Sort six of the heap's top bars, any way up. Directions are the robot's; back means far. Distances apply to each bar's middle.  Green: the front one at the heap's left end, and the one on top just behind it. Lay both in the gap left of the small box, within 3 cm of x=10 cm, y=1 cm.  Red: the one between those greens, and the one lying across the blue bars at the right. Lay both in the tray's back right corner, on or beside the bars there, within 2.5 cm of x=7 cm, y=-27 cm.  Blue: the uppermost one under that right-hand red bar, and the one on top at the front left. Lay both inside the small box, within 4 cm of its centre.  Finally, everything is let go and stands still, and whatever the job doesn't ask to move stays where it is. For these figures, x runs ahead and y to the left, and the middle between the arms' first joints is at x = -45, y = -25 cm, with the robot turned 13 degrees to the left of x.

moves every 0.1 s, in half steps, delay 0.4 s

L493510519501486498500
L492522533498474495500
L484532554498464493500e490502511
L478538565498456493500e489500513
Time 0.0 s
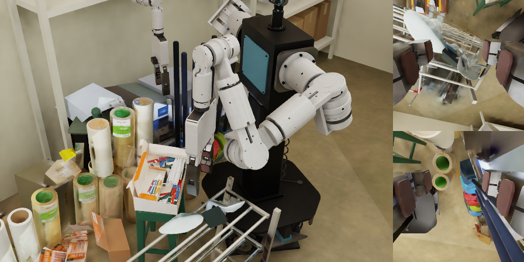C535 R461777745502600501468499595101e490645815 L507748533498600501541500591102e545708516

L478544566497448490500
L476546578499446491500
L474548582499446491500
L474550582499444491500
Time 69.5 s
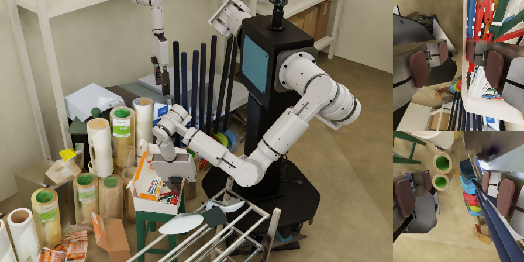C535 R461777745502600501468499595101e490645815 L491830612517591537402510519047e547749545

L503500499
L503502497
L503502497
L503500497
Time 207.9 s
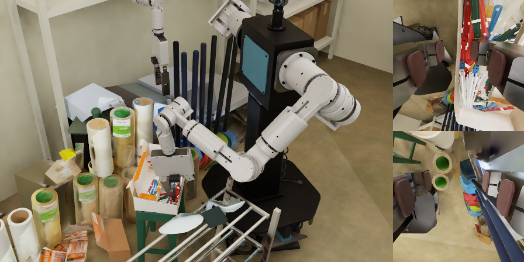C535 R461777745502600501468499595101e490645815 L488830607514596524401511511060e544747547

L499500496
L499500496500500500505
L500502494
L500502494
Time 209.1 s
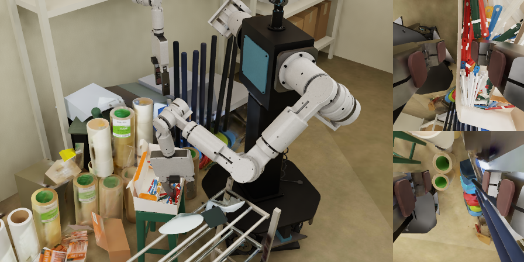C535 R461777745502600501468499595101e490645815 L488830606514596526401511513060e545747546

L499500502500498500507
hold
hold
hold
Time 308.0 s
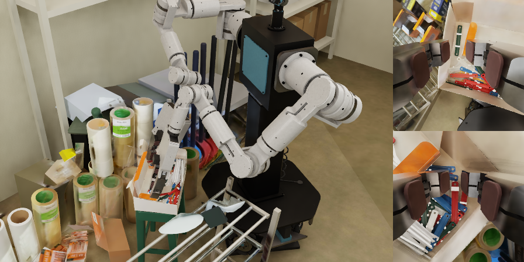C535 R453825657456589490442481579033e467681727 L460814591469594487490511599038e546755562

hold
L500500500500500500511
R500500500500500500506
R500502500
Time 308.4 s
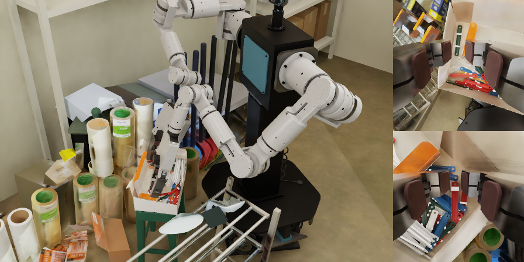C535 R453825657456589490442481579030e467681727 L460814591469594487490511599032e546755562

L500500500500500500511
R501502498e493520508
R500504500e492524510
R502506501 L498500499500500500511
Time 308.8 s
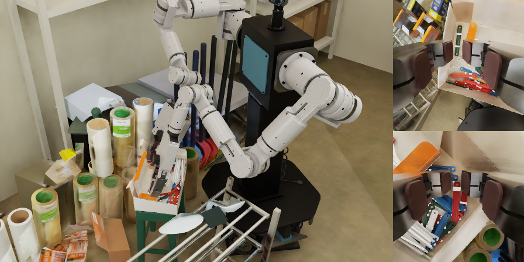C535 R453825657456589490442481579027e467681727 L460814591469594487490511599034e546755562

R502504501 L498500499
hold
R502504501 L500500500500500500512
R500500500
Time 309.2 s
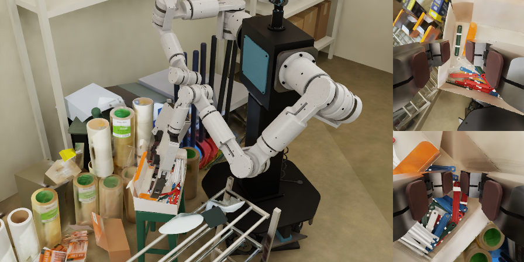C535 R453825657456589490443481580026e466683728 L460814591469594487490511599038e546755562

R500500500
R499500502 L500500500500500500511
R500496500
hold
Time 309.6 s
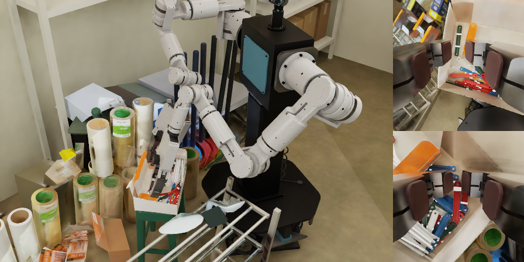C535 R453826657456589490443481580028e466684728 L460814591469594487490511599033e546755562

L500498500500500500511
hold
hold
L500502500500500500511
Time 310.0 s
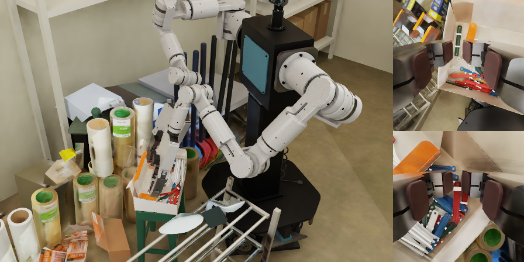C535 R453826657456589490442481579028e466684728 L460814591469594487490511599035e546755562

hold
hold
L500500500500500500511
hold
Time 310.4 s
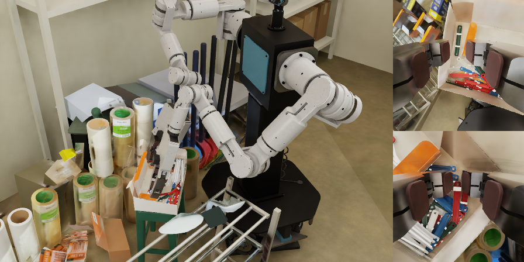C535 R453825657456589490442481579028e466684728 L460814591469594487490511599038e546755562

hold
L500498500500500500511
hold
hold
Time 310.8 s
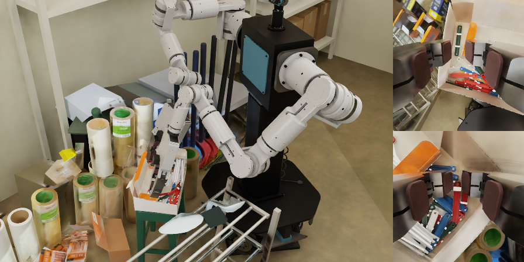C535 R453825657456589490442481579028e466684728 L460814591469594487490511599032e546755562

L500500500500500500511
hold
hold
L500500500500500500511
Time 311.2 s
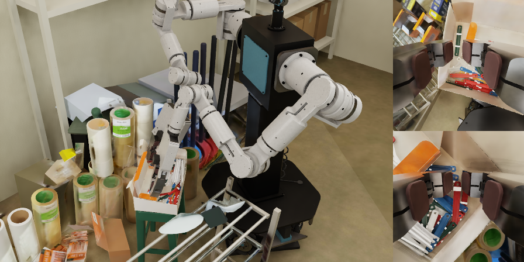C535 R453825657456589490442481579028e466684728 L460814591469594487490511599034e546755562

hold
hold
L500500500500500500511
hold
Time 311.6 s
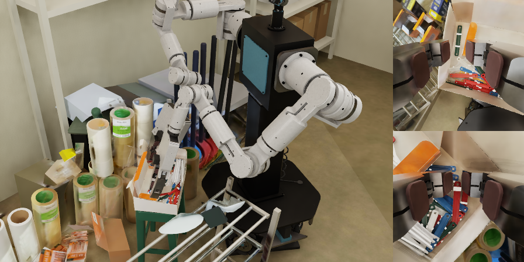C535 R453825657456589490442481579028e466684728 L460814591469594487490511599038e546755562

hold
L500500500500500500511
hold
hold
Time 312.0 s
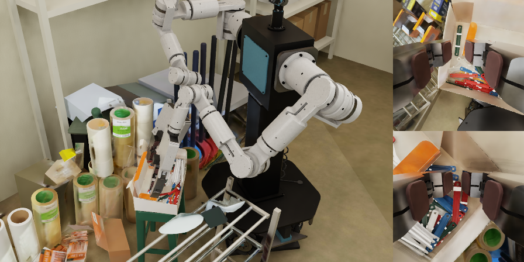C535 R453825657456589490442481579028e466684728 L460814591469594487490511599031e546755562

L500500500500500500512
hold
hold
L500500500500500500511
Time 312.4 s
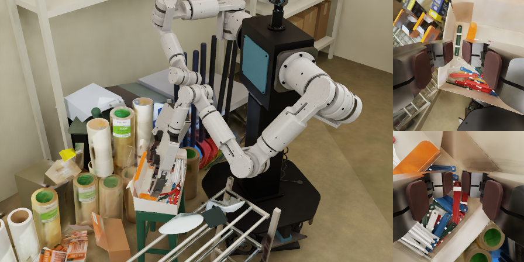C535 R453825657456589490442481579028e466684728 L460814591469594487490511599034e546755562

hold
hold
L500500500500500500511
hold
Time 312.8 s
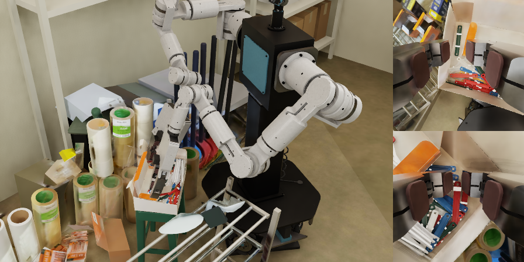C535 R453825657456589490442481579028e466684728 L460814591469594487490511599039e546755562

hold
L500500500500500500511
hold
R500502500500500500495
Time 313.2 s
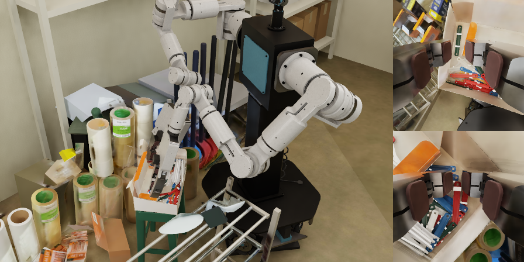C535 R453825657456589490442481579028e466684728 L460814591469594487490511599032e546755562

R500502500500500500495 L500500500500500500511
R502502501500500500495
R500502500500500500495
Re495516507 L502500501500500500511
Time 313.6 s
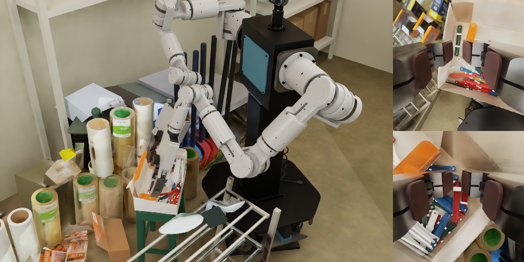C535 R453825657456589490442481579025e466684728 L460814591469594487490511599034e546755562

Re495518509
hold
L498500499500500500511
hold
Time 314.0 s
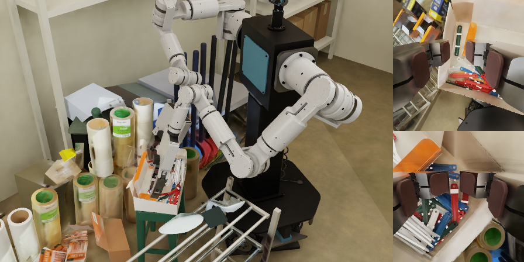C535 R453826658456589490442481579016e466684728 L460814591469594487490511599038e546755562

hold
L500500500500500500512
hold
hold
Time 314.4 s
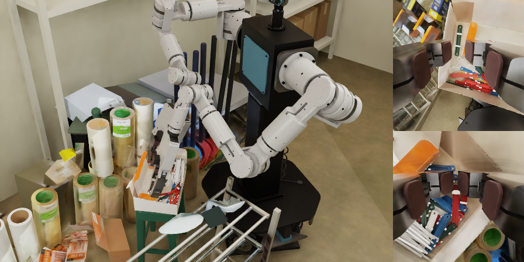C535 R453826658456589490443481580017e465686729 L460814591470594486489511599031e546755562

L500500500500500500510
hold
hold
L500500500500500500512
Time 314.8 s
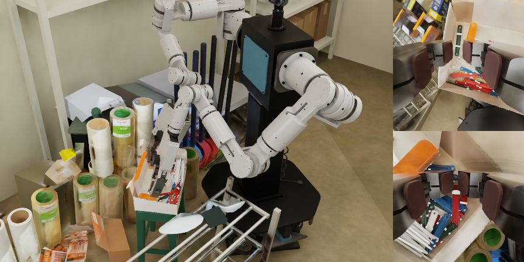C535 R453826658456589490443481580017e465686729 L460814591469594487489511599035e546755562

hold
hold
L500500500500500500511
hold
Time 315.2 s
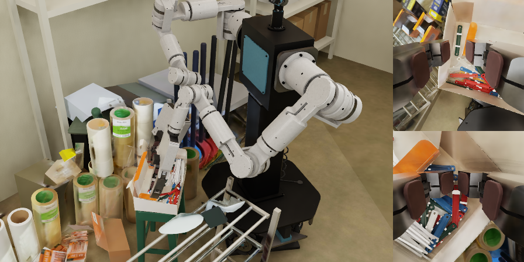C535 R453826658456589490443481580017e465686729 L460814591469594487489511599038e546755562

hold
L500500500500500500511
hold
hold
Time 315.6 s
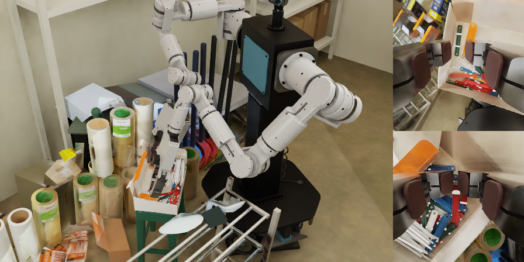C535 R453826658456589490443481580017e465686729 L460814591469594487489511599033e546755562

L500500500500500500511
hold
hold
L500500500500500500511
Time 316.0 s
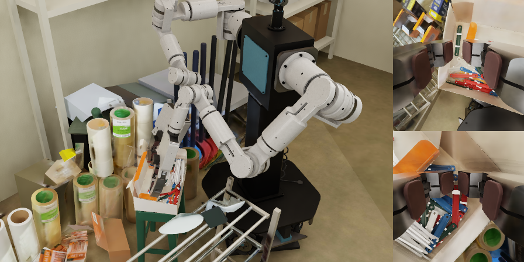C535 R453826658456589490443481580017e465686729 L460814591469594487490511599034e546755562

hold
hold
L500500500500500500511
hold
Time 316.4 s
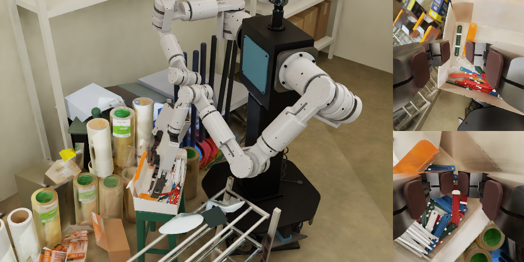C535 R453826658456589490443481580017e465686729 L460814591469594487490511599038e546755562

hold
L500502500500500500511
hold
hold
